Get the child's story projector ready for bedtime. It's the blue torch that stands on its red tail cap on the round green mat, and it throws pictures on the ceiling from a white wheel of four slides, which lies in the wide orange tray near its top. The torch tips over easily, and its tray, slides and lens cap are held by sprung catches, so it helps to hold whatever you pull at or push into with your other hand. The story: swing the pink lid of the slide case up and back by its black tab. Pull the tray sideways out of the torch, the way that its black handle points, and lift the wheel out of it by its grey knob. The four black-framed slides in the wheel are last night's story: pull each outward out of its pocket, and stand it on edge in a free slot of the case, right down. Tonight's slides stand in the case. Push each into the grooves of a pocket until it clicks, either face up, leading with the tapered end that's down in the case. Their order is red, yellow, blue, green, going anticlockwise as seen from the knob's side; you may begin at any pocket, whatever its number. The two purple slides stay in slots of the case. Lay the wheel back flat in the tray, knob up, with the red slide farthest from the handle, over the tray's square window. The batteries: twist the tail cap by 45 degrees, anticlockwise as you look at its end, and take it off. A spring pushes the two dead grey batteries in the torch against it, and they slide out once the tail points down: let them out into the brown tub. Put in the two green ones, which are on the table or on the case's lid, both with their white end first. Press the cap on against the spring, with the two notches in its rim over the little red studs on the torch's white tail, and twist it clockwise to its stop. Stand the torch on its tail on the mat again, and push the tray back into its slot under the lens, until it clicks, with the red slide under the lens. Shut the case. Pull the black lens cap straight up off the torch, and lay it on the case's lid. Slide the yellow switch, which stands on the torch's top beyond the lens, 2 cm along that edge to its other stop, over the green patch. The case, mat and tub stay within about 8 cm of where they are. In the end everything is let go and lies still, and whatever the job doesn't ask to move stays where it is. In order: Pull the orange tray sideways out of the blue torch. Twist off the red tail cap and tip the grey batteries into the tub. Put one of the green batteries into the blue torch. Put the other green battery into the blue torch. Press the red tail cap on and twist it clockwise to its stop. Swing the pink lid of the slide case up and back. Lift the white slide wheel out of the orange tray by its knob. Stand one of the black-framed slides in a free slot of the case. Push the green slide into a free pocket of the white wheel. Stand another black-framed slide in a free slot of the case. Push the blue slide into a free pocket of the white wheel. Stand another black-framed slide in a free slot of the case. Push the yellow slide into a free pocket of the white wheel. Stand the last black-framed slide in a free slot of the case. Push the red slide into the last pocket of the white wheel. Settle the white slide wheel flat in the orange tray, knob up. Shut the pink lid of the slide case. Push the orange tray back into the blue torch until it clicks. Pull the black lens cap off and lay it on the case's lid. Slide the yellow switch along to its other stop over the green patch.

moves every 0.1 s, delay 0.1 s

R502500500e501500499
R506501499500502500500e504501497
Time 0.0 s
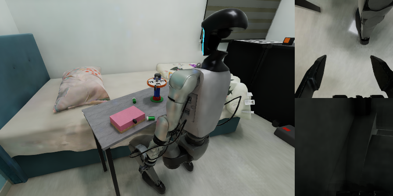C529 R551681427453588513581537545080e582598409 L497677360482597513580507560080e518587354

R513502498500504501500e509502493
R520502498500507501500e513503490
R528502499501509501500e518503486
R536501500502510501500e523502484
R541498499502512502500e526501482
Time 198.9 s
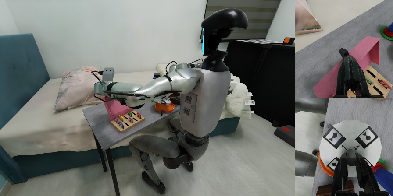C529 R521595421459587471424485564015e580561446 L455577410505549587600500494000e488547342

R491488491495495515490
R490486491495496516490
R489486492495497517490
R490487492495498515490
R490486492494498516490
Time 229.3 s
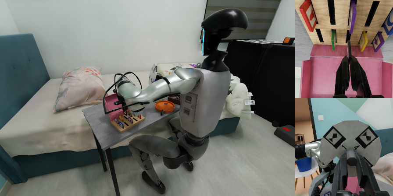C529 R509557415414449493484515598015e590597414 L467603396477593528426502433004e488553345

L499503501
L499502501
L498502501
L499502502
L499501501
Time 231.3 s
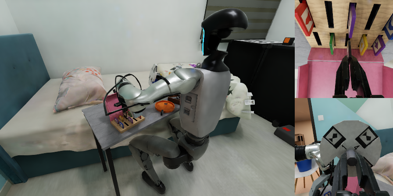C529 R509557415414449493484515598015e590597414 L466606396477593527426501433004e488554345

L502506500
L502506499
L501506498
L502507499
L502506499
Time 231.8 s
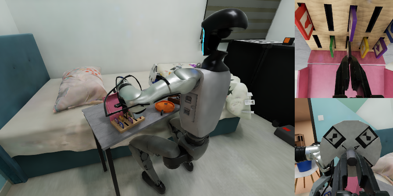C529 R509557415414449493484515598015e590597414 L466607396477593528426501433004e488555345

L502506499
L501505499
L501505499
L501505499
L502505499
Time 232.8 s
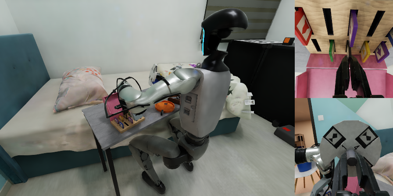C529 R509557415414449493484515598015e590597414 L466609396477593528425501433004e488556345

L502507499
L503506499
L502503499
L502503499
L502503499
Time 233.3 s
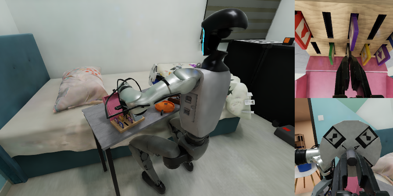C529 R509557415414449493484515598015e590597414 L466610396477593528426501433004e489557346

L502503499
L502503499
L502503499
L502503499
L502503499
L502503499
L502503499
L502503499
L502503499
L502503499
L502503499499500499518
L502503499499500499518
L502502499499500499512
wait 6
L501493501
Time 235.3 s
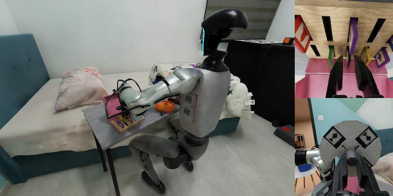C529 R509557415414449493484515598015e590597414 L467611396477594526426501433020e489556346

L501487501
L501482502
L500480502
L500485502
L504489505
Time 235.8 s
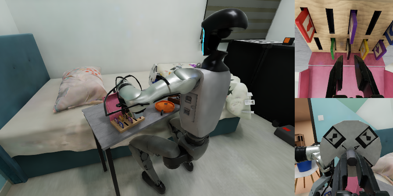C529 R509557415414449493484515598015e590597414 L467606396478594526426501433020e488554346

L507492508
L509492509
L510494509
L509496509
L507497507
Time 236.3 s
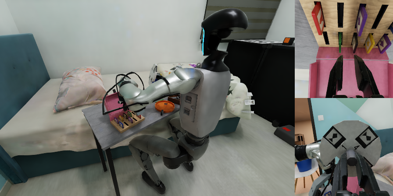C529 R509557415414449493484515598015e590597414 L470603399477594526426501433020e488554347

L505501505
L504504504
L504505504
L502505503
L501505503
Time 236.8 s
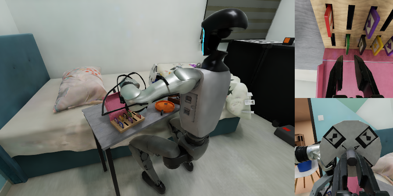C529 R509557415414449493484515598015e590597414 L472605401479594527426502433020e488556348

L501504502
L500504501
L500504500
L500505500
L500505500
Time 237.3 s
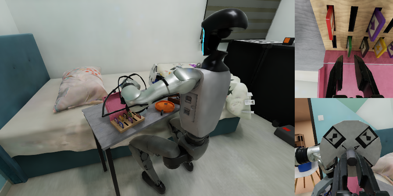C529 R509557415414449493484515598015e590597414 L472607401478594527426501433020e488557349

L499504500
L499504499
L499504499
L500504499
L499504499
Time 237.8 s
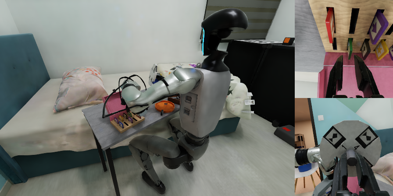C529 R509557415414449493484515598015e590597414 L472608402478594527425501433020e488558349

L499504499
L499504499
L499504499
L499504499
L499505499
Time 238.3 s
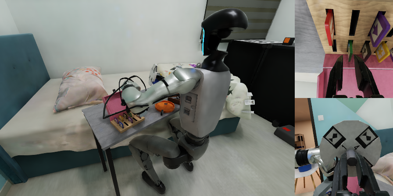C529 R509557415414449493484515598015e590597414 L472609402478594527425501433020e488558349

L499505499
L499503499
L500502499
L500501498
hold
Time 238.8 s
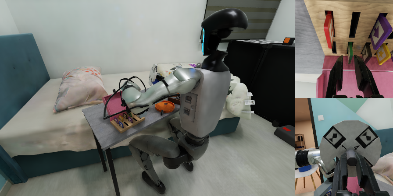C529 R509557415414449493484515598015e590597414 L472610401478594527426501433020e488559349

hold
hold
hold
hold
hold
hold
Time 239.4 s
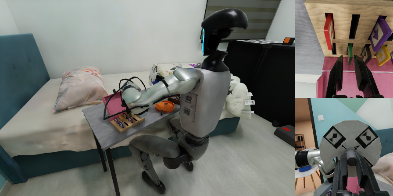C529 R509557415414449493484515598015e590597414 L473610401478594527426501433020e489559349

L499500500500500500480
L499500500500500500480
L499500500500500500493
hold
hold
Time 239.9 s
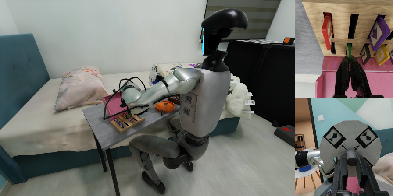C529 R509557415414449493484515598015e590597414 L472610401477594526426501433004e489559349

hold
hold
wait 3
L500494500
L500488500
L501483501
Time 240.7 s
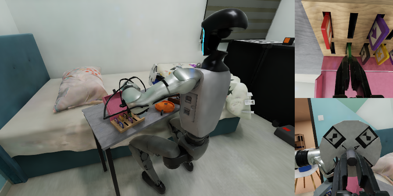C529 R509557415414449493484515598015e590597414 L472609401478594526426501433004e488558349

L501482502
L502482501
L503482501
L503481502
L502482502
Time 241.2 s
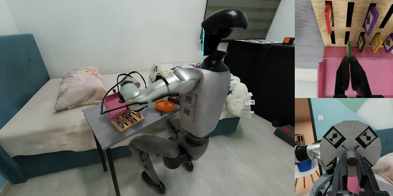C529 R509557415414449493484515598015e590597414 L472602401477594526426500433004e487554348

L502488502
L502494501
L502498501
L501498501
L501498501
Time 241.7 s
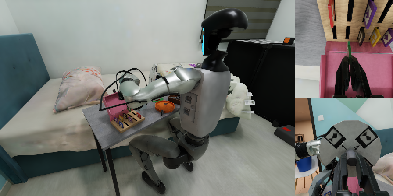C529 R509557415414449493484515598015e590597414 L472599401478594526426501433004e487552348

L501498501
L501498501
L501498501
L501498501
L501498501
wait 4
L506497499504498493498
L511495498507497487498
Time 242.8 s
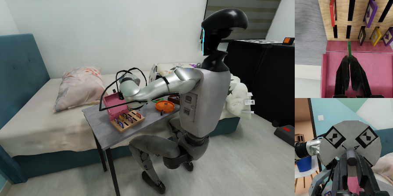C529 R509557415414449493484515598015e590597414 L472599401479594527426503433004e487552348

L511495499507497487498
L513494500507497486498
L514494499508496484498
L512495498506496486498
L513494499507495485498
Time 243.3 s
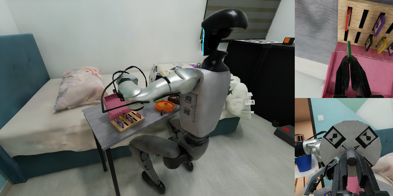C529 R509557415414449493484515598015e590597414 L478596400497593537432525431004e488551344

L514493498508495484498
L511494498507495486498
L511492500508495485498
L514492500508494483498
L511495499506495486498
